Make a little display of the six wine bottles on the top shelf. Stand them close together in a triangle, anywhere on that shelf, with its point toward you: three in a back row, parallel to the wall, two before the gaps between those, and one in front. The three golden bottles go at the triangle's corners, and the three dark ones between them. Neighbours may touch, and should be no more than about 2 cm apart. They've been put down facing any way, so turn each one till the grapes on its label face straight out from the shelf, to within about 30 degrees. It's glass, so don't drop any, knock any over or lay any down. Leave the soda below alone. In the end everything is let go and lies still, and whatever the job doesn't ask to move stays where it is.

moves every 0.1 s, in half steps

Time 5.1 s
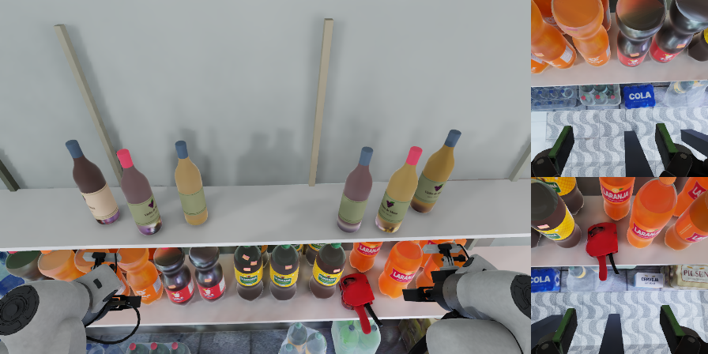C540 R603685346500587549600498504086e593642195 L401685341498588547600502501086e422641192

R504474504506500502475 L504474504506500498474
R508450508512500505475 L510450509514500495474
R513408515524500505477 L515408515524500495477
R517374517532500506486 L523376519532500496487
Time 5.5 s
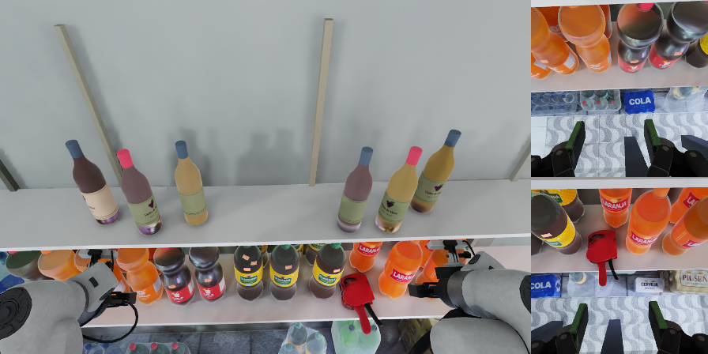C540 R604679347500584554600498503063e593643194 L401678342498585552600502502062e422643191

R519356517536500506495 L529356520536500496495
R517348517538498504500 L537350522538500496500
R517350517538498504500 L539350522538500496500
R515352519538496504500 L539352522538500494500
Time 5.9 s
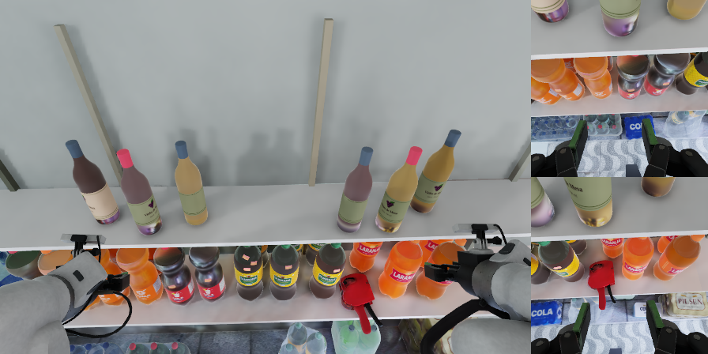C540 R608657350500572569600499501060e594646192 L403657345497573568600503502060e422646188

R515352519536496504500 L539354524538500494500
R515352519536496504500 L539354524538500494500
R517352521536496502500 L539354524538500494500
R519352521536494502500 L539354524536500494500
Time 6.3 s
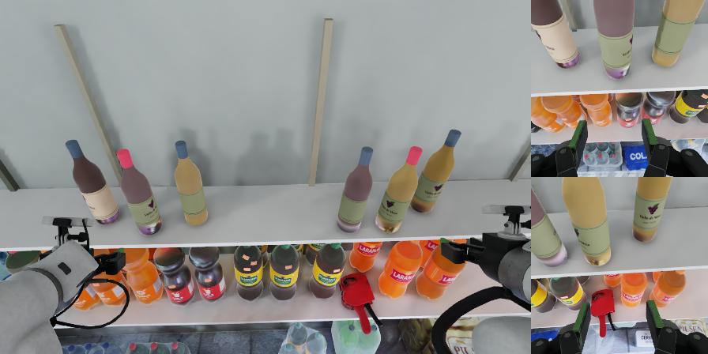C540 R610636353500558581600500500060e595646192 L407636348497559581600503502060e421647187

R519354523536494502500 L539354524536500494500
R521354525534496502500 L537352526536502494500
R519370527530496502500 L535370526532502494500
R517386527526496499500 L530386528526502493500
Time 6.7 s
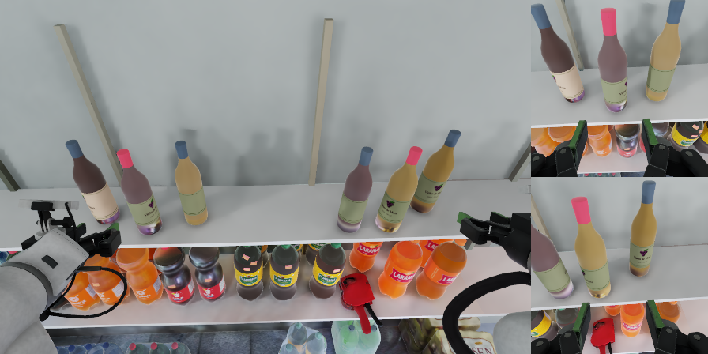C540 R613616354500542591600501500060e598645193 L410616349496542590600503503060e421647188

R511426523516496499500 L525426525516502493500
R507456518508496498500 L521456523508502492500
R505478514 L517476519504502492500
R503484510 L515482517502502492500
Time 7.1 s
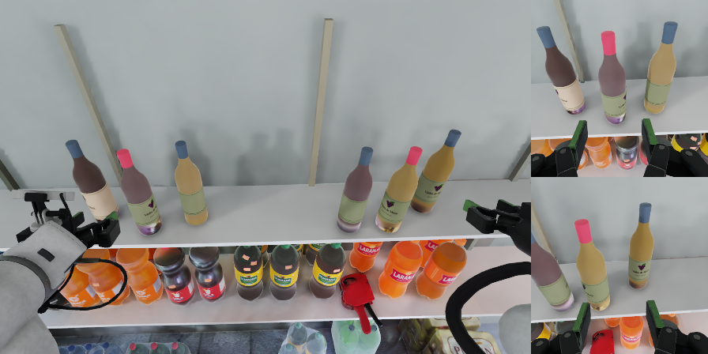C540 R614610356500538592600500500060e599643194 L411610351496538592600503503060e421645189

R504486508 L515484513502502492500
R504486506 L515484513502502492500
R504488506 L513488511502502494500
R502492506 L508492508
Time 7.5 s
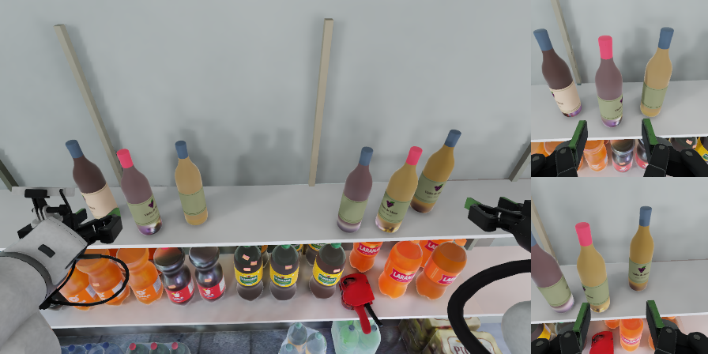C540 R614609356499538593600500502060e599643195 L413609352498537593600501502060e421644190

R500496504 L504496504
hold
hold
hold
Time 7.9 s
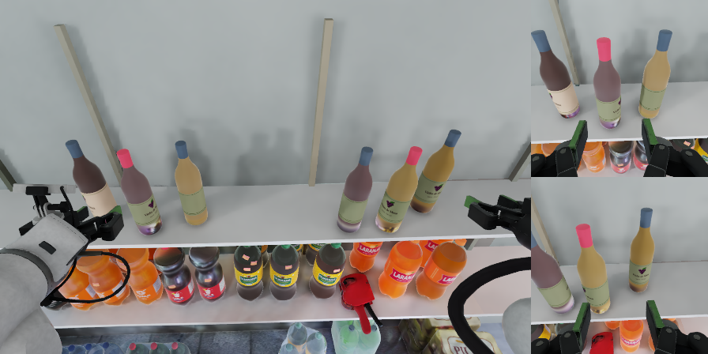C540 R614608357498538593600500502060e599642196 L413608352499537593600500502060e421643191

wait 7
R505496512 L497494516500490500500
R508492529 L496486532502480500500
R517486553502500500500 L493476560502470500500
R522482575 L485468585502462502500
